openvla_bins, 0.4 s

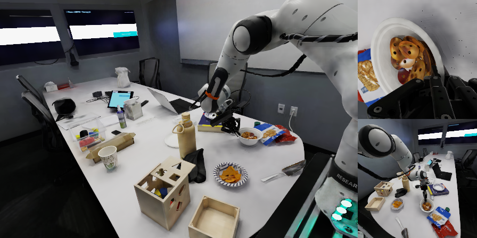R 345 89 1010, 63 77 14, -71 48 52, 8. Camera 594, -10 -90 -42

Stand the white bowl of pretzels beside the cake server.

126 122 127 128 128 128 0
